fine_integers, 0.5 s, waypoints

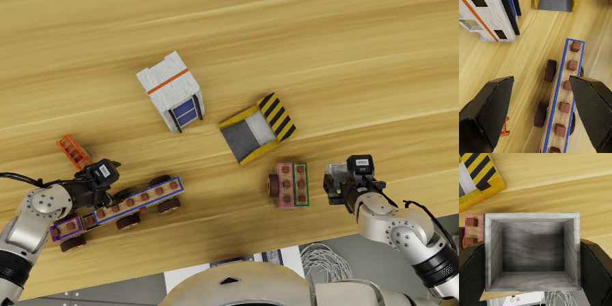R 186 -251 147, 51 -7 -86, -14 -99 -1, 63. L 261 171 162, 28 -57 -77, -91 -43 -1, 51. Camera 126 -11 894, 19 -4 -98, -18 -98 0
18552,-25083,14684,29903,-2146,8258,6323,26076,17087,16158,22443,-14299,8141,5111

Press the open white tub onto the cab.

18791,-24275,13069,29775,-2357,8203,2299,26089,17057,16172,22427,-14311,8140,5126
